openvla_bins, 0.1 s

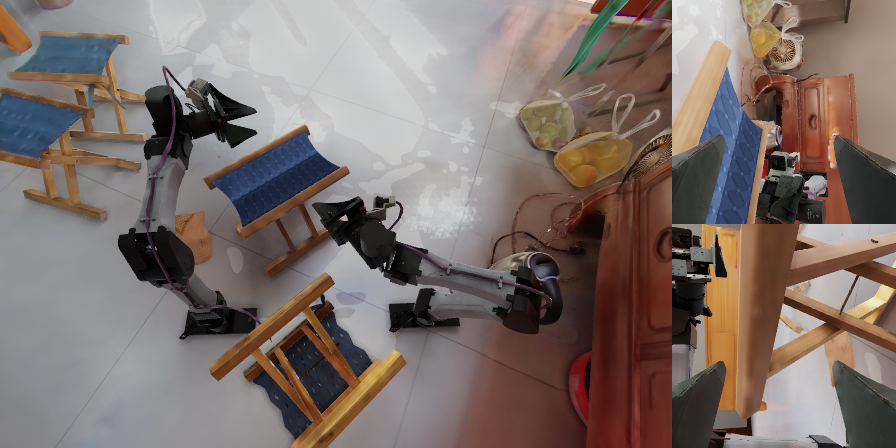R -34 -28 797, -55 -69 48, 20 45 87, 81. L -217 -261 790, 83 -43 35, 21 -35 -91, 81. Camera 990, 1 -46 -89

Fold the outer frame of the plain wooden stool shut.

127 128 128 128 126 129 234 129 128 127 127 131 128 235
